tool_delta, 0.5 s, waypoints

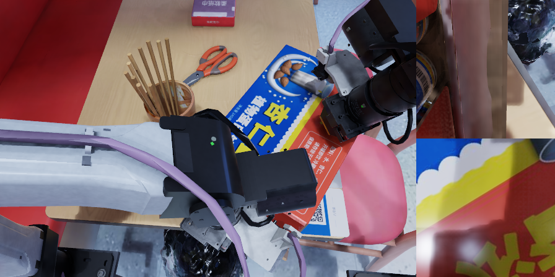R 196 429 280, -14 94 31, 91 0 41, 0. L 5 466 131, 8 99 15, -58 16 -80, 8. Camera 581, -4 86 51, 100 5 0

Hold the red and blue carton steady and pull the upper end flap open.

R498499501500499500500 L504541516550502498496
